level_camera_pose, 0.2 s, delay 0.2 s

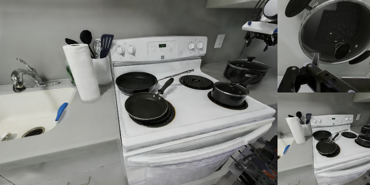R 719 149 720, 29 92 25, -39 -13 91, 89. Camera 373, -1 53 84, 100 2 0
R680537430529592525461487591089

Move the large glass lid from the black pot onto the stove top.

R682536433537589526476482595089
